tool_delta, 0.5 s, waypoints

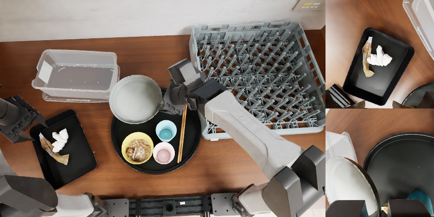R -14 633 245, -44 84 32, 79 53 -31, 5. L -380 589 154, -10 99 6, 60 1 80, 48. Camera 794, 0 93 36, 100 0 0

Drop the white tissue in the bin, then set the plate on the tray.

R524546559501483479495 L500500500500500500501
